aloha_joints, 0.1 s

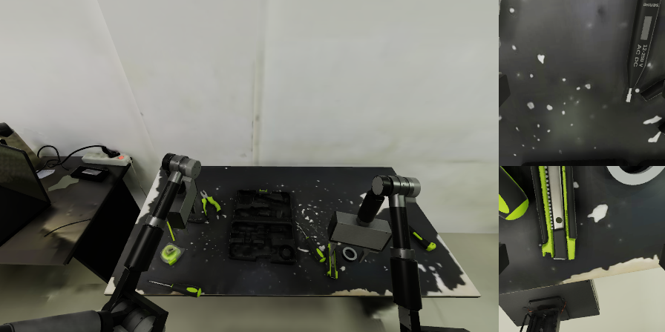R joints 118 -88 -87 -95 2 133 11, 451 -319 85, -16 4 -99, -23 -97 0, 82. L joints -111 -113 109 -89 15 116 -105, 577 211 83, 0 0 -100, 100 -10 0, 82. Torso joints 568. Base. Camera 143 -1 774, 73 -1 -69, 0 -100 1
[-1.931, -1.971, 1.908, -1.555, 0.257, 2.027, -1.825, 1.00, 2.066, -1.539, -1.519, -1.661, 0.041, 2.317, 0.200, 1.00, 0.568, 0.000, 0.000, 0.000]

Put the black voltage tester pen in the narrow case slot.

[-1.931, -1.971, 1.908, -1.555, 0.257, 2.027, -1.825, 1.00, 2.066, -1.539, -1.519, -1.661, 0.041, 2.317, 0.200, 1.00, 0.568, 0.009, 0.004, -0.001]
